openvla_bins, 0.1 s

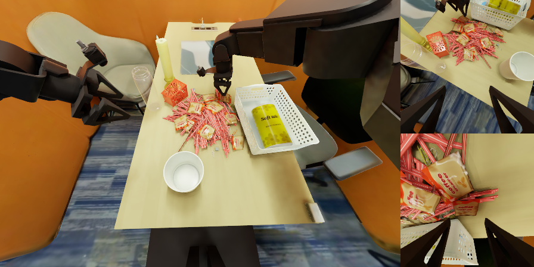R 108 -200 570, 21 57 80, 20 -82 53, 64. L -211 -76 340, 53 15 84, 49 75 -44, 81. Base. Camera 443, 1 -51 -86

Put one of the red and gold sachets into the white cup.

128 130 130 128 130 131 162 128 128 128 128 128 128 208 128 128 128
